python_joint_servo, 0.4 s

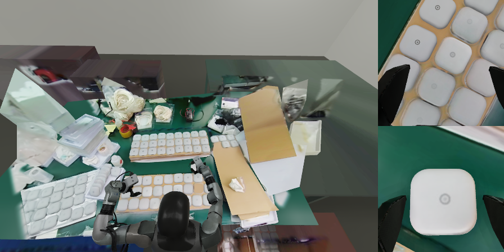R joints -75 -25 35 47 34 48 23, 425 -82 9, 50 34 -79, 54 -84 -1, 76. L joints 19 89 40 -6 -37 31 -75, 223 278 122, 30 -48 -82, -85 -53 1, 81. Camera -48 -43 1029, 65 3 -76, 5 -100 1
right.servo_j([-1.313, -0.435, 0.616, 0.817, 0.595, 0.843, 0.402])
right.gripper.move(0.076)
left.servo_j([0.338, 1.553, 0.699, -0.110, -0.651, 0.546, -1.311])
left.gripper.move(0.081)

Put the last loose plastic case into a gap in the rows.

right.servo_j([-1.315, -0.432, 0.624, 0.823, 0.590, 0.836, 0.410])
right.gripper.move(0.054)
left.gripper.move(0.082)
